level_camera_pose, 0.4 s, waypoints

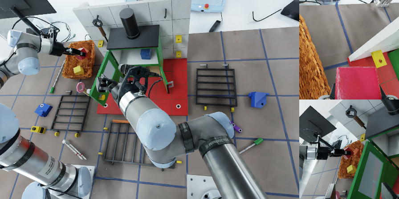R -207 457 281, -56 43 71, 73 66 18, 63. L -515 684 600, 47 83 31, 86 -35 -37, 51. Camera 895, -15 91 38, 99 16 0
R448614320444543571573566518063 L371671400547583531586465463051

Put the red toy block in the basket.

R448614320444543571573566518064 L351695420533570563588501452010
